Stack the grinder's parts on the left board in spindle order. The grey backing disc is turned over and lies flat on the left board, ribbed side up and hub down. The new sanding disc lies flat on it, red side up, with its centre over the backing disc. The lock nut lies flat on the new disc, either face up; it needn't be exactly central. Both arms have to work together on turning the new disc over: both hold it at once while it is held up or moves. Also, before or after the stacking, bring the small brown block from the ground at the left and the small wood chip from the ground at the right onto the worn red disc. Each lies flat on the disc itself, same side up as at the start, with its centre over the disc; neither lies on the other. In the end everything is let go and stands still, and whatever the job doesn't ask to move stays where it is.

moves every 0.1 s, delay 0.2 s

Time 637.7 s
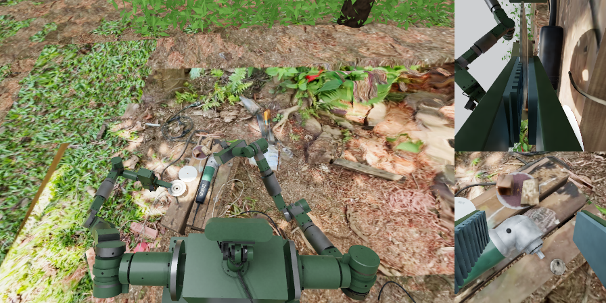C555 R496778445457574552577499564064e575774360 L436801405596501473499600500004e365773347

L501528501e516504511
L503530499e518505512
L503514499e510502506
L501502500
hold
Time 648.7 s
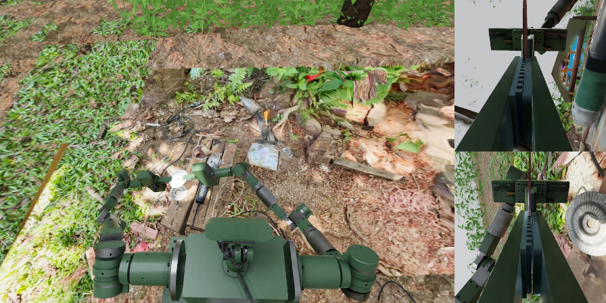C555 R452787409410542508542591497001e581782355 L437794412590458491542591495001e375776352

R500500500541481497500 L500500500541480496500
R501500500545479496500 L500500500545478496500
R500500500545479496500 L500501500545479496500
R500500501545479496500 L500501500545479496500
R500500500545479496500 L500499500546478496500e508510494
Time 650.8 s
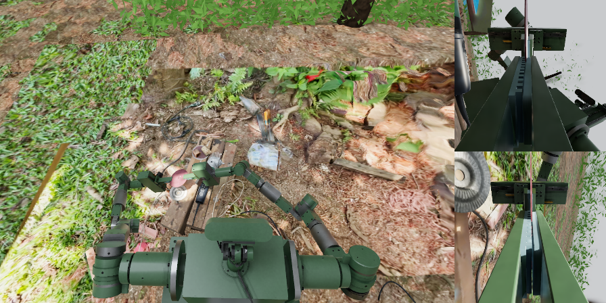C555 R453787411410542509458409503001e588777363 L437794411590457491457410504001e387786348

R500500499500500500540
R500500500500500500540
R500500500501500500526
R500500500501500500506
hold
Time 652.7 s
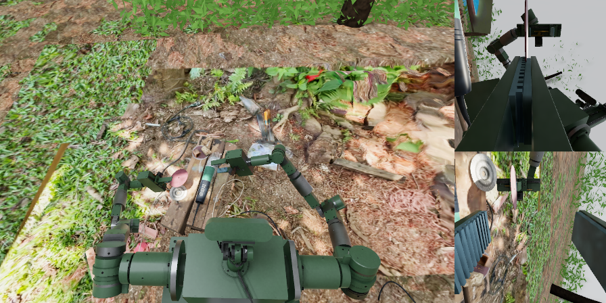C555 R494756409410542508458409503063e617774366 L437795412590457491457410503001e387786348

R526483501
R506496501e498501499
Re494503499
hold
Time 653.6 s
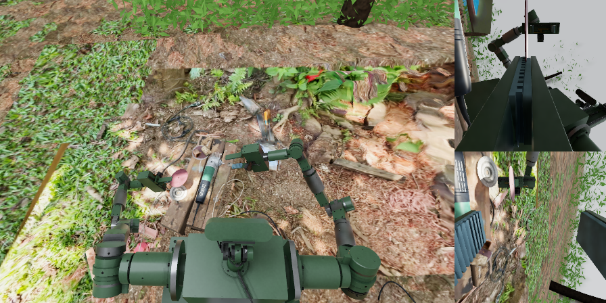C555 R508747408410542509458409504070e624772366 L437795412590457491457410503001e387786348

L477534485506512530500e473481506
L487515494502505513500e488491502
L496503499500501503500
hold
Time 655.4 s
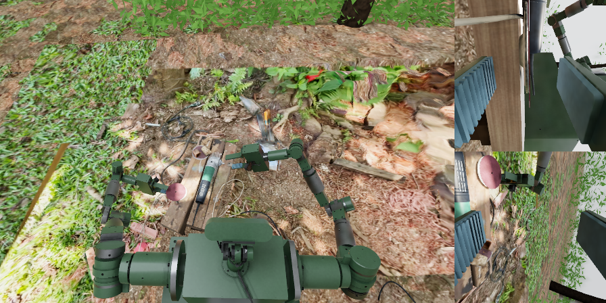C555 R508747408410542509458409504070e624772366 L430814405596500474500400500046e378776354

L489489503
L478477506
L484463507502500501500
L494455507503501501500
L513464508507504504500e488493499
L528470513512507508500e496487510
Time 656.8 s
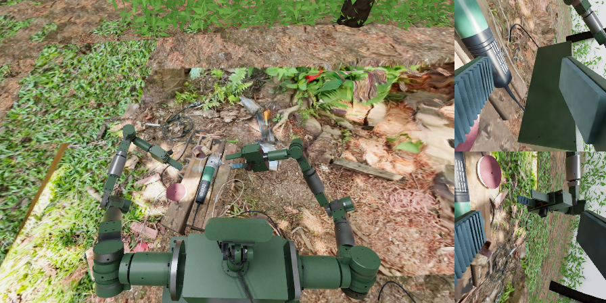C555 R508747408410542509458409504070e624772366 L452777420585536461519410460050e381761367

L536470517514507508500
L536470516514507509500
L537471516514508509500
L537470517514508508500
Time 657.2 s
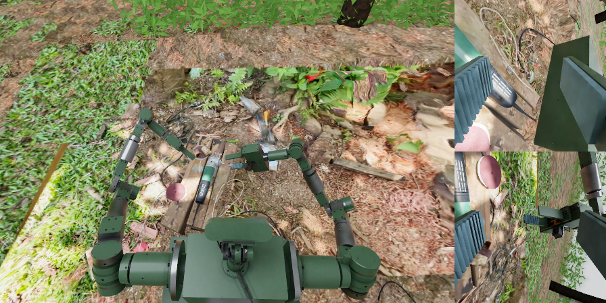C555 R508747408410542509458409504070e624772366 L467765427574555461525424440050e391749378

L522482510508504505500
L506493502
L499500500
hold
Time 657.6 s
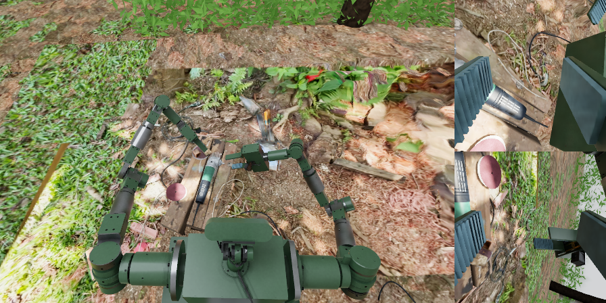C555 R508747408410542509458409504070e624772366 L479755432566567465525437427050e402735386

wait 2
L503505502501501501500e504501500
L512519507504501503500e512503501
L523535513508502506500e523507502
L531549517511504509500e534509502
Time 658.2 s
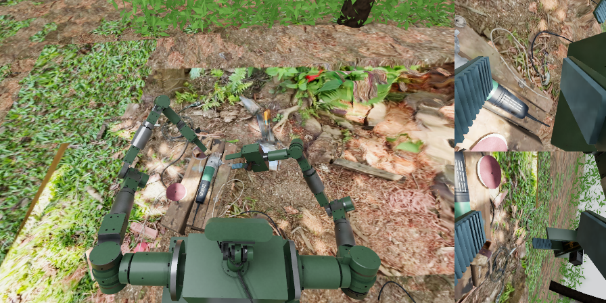C555 R508747408410542509458409504070e624772366 L479756432565567466526437427050e402736386

L536556518514506511500e540510501
L539559518518508512500e545511498
L539556517520511513500e547511496
L536549515519513513500e547508494
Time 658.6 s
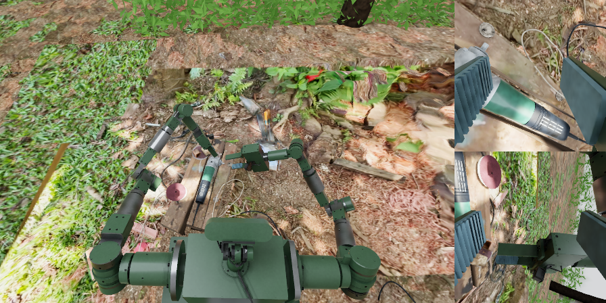C555 R508747408410542509458409504070e624772366 L492778441552582477528458414050e418739386

L534540514519513513500e544506493
L530530511517512511500e537505492
L523520508513511508500e528503493
L514511505508507505500e517501496
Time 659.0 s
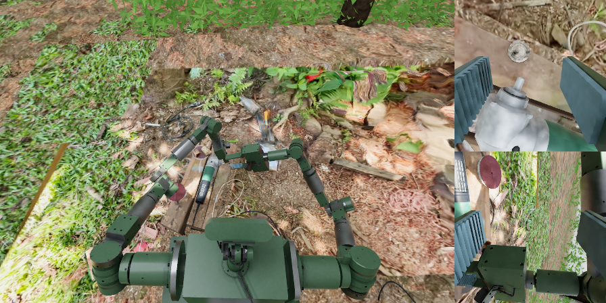C555 R508747408410542509458409504070e624772366 L505797447534594493518486403050e435742384

L506504502503502502500e507500498
hold
hold
hold
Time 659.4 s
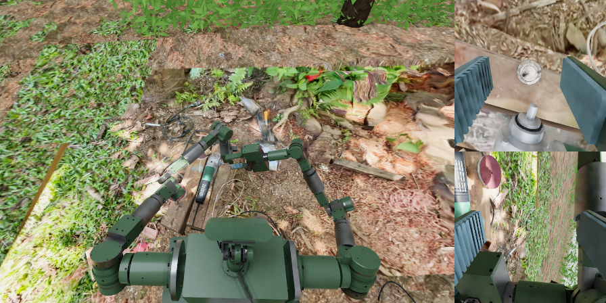C555 R508747408410542509458409504070e624772366 L512802449526596502508500400050e443743382

hold
L500511500e500504498
L501531499e502512495
L501535498e503514494
L500518498e502507497
L500504499
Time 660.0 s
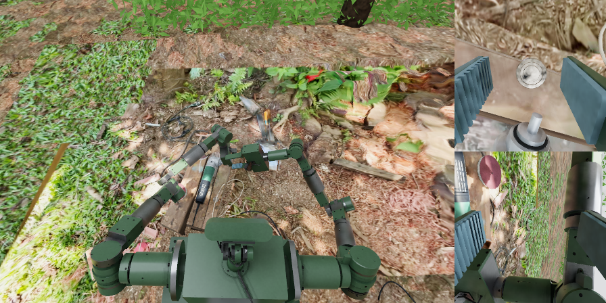C555 R508747408410542509458409504070e624772366 L512810449526596502509500400050e443745381

hold
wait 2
L501502501
L502503501
L501503501
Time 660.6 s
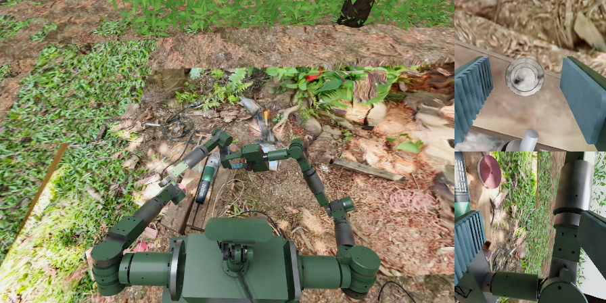C555 R508747408410542509458409504070e624772366 L512814448526597502509499400050e443747380

L501503501
L500504500
L500500500
L500500500
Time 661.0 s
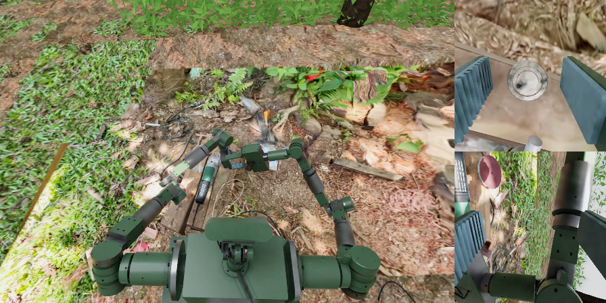C555 R508747408410542509458409504070e624772366 L513815449526597502509500400050e445747380

hold
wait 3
L500500500500500500460
L500499500500500500460
L500500500500500500465
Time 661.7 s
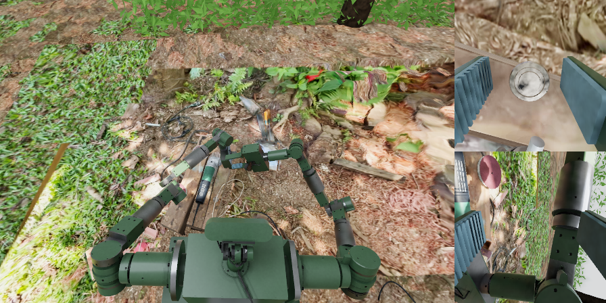C555 R508747408410542509458409504070e624772366 L513815449526597502509500400050e445747380

L500500500500500500472
L500500500500500500473
L500500500500500500473
L500485500
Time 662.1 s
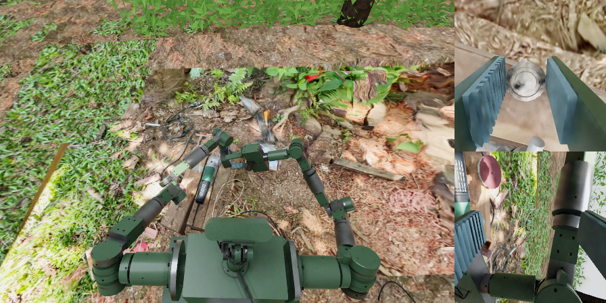C555 R508747408410542509458409504070e624772366 L513815449526597502509500400029e444747380

L500469500
L490462494500503500490
L479462487500506500490
L469467482500507500490
L466470479500508500490
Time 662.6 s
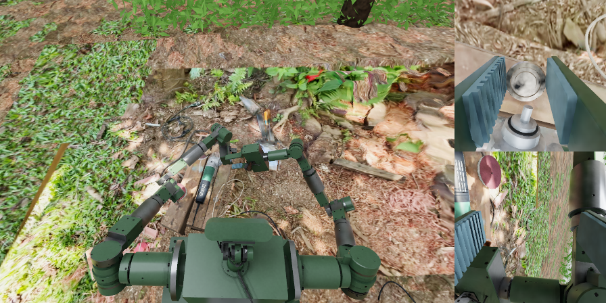C555 R508747408410542509458409504070e624772366 L510802447526597501505500400029e440746382

L466472478500508500490
L465472478500508500490
L481485488500505500490
L494497497
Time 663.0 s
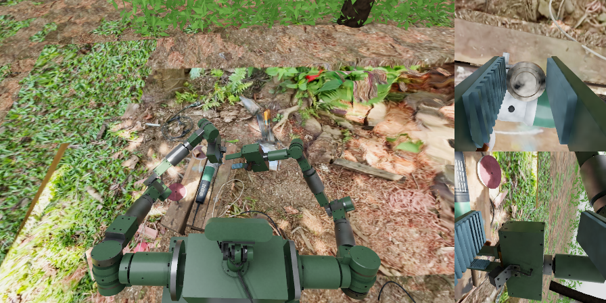C555 R508747408410542509458409504070e624772366 L496788438526597499493500400029e426749383

L500500500
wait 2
L495503498e494504498
L479512493500502499490e477514494
L459523485501504498490e456525486
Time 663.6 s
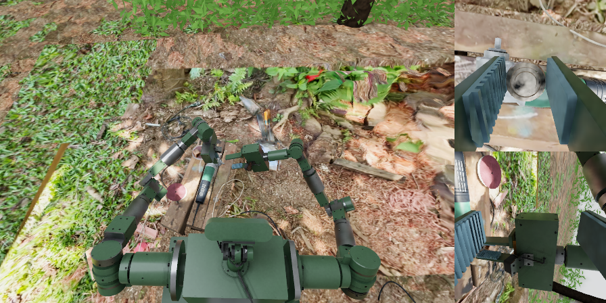C555 R508747408410542509458409504070e624772366 L493786436526597498490500400029e420750382

L441532476501506499490e439533477
L434534464500508500490e432532469
L430535453499509500490e427529462
L433531446499510501490e429522457
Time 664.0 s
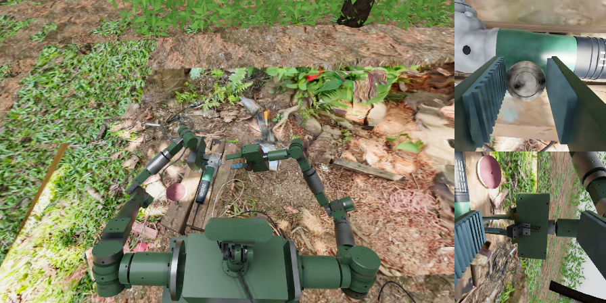C555 R508747408410542509458409504070e624772366 L478794431528596498484502401029e406758378

L443523447499510502490e440513460
L457516454499508502490e453507466
L473510472499504502490e472502479
L489504489e489500491
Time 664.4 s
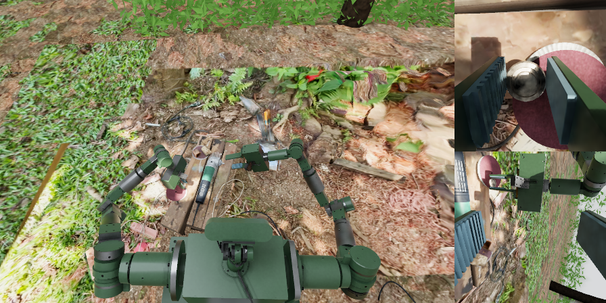C555 R508747408410542509458409504070e624772366 L449807408525596492468501405029e376768361

L498501498
hold
hold
hold
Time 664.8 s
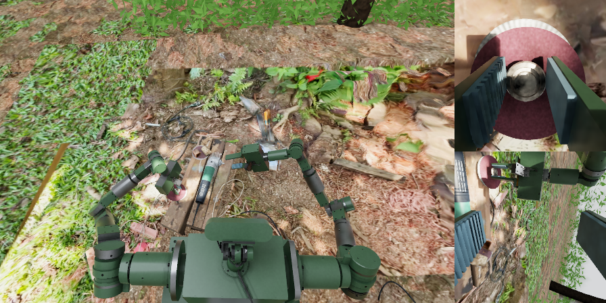C555 R508747408410542509458409504070e624772366 L444808402524597491466500406029e370768356

L500502500
L500505501
L500505501
L500505501
L500504501
L500504500
L500504500
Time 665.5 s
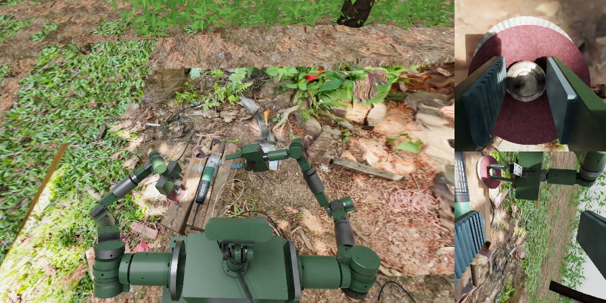C555 R508747408410542509458409504070e624772366 L444810403524597491466500406029e370769356

L500505500
L500505500
L500505500
L500504500
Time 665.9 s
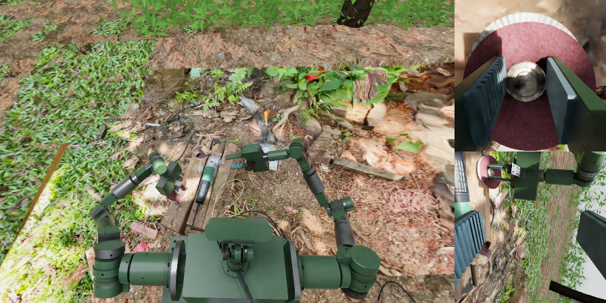C555 R508747408410542509458409504070e624772366 L444812403524597491466500406029e370770355

L500500500
L500500500
L500500500
L500499500
L499499499
L499498499
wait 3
L500499500500500500517
L500499500500500500517
L500500500500500500512
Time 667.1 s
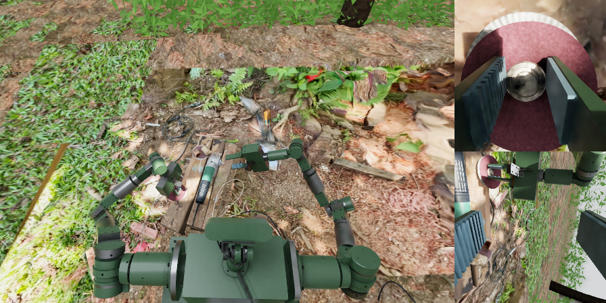C555 R508747408410542509458409504070e624772366 L444812403524597491465500406031e370770355

hold
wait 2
L495484505
L491469509
L482463520500500500509
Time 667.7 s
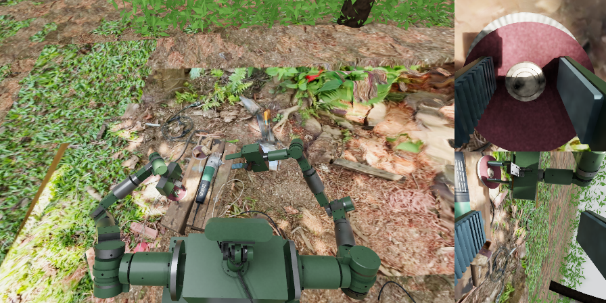C555 R508747408410542509458409504070e624772366 L444812402524597491465500406045e370770355

L474464527500500500509
L470463531501499500511
L470464531501500500508
L470465531500500500511
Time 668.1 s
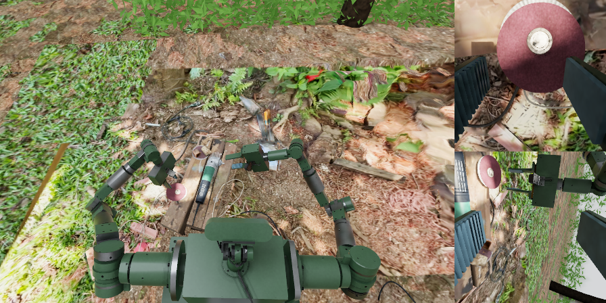C555 R508747408410542509458409504070e624772366 L437799409524596490465499406055e368761360

L470465531500499500508
L484480517
L496493505
hold
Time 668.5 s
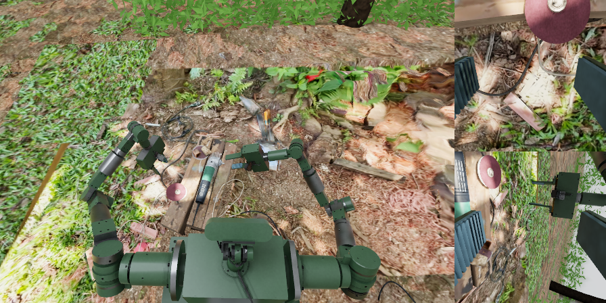C555 R508747408410542509458409504070e624772366 L424785422524596490465499406071e366749366

hold
hold
hold
hold
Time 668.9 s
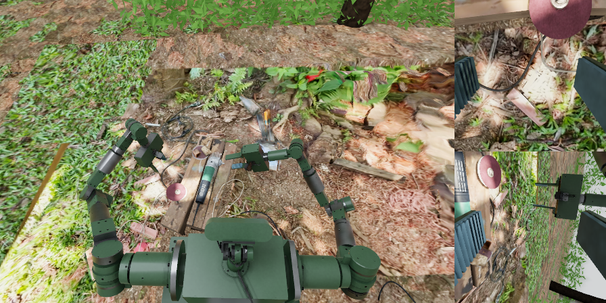C555 R508747408410542509458409504070e624772366 L423782424525597492466501406071e366747367

hold
hold
hold
hold
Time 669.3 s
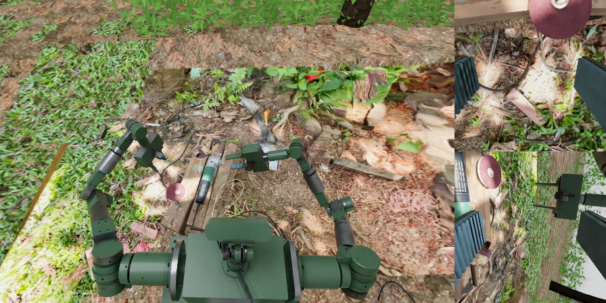C555 R508747408410542509458409504070e624772366 L423782424525597492466501406071e366747367

hold
hold
hold
hold
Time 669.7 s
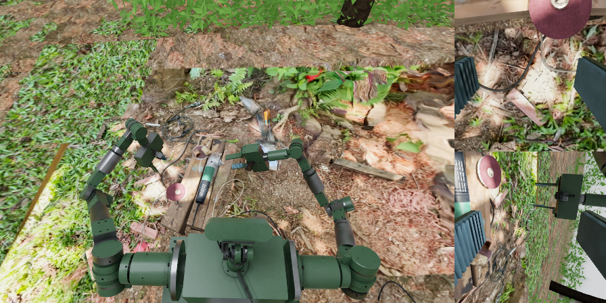C555 R508747408410542509458409504070e624772366 L423782424525597492466501406071e366747367

done
